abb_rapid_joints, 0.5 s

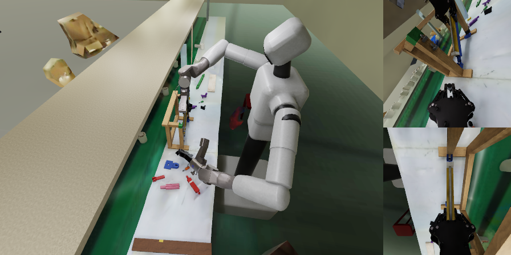R joints 101 17 -114 -74 31 48 68, 474 -79 148, 0 -5 -100, 100 3 0, 22. L joints -26 65 69 -94 -9 -20 4, 458 180 66, 65 -69 -31, -67 -35 -65, 14. Camera 303 798 906, 10 -70 -71, -99 -15 0
T_ROB_R: MoveAbsJ [101.3,16.8,-114.0,-74.2,30.9,47.8,68.3], vmax, fine, tool0;
T_ROB_R: g_MoveTo 22.0;
T_ROB_L: MoveAbsJ [-26.5,65.2,68.5,-93.7,-8.5,-20.0,4.3], vmax, fine, tool0;
T_ROB_L: g_MoveTo 13.6;

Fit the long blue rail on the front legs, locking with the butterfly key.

T_ROB_R: MoveAbsJ [102.6,14.2,-117.3,-72.8,36.1,47.0,65.2], vmax, fine, tool0;
T_ROB_R: g_MoveTo 0.0;
T_ROB_L: g_MoveTo 0.0;
